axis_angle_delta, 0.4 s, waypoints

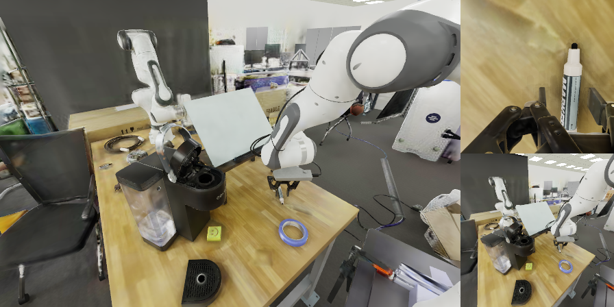R 509 -222 21, -4 -1 -100, 78 62 -3, 48. Camera 243 395 617, 59 -63 -51, -74 -67 -3

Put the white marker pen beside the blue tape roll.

position: 0.8 -0.3 -0.6; rotation: 0.20 -0.96 0.20 2.4; gripper: 0.8
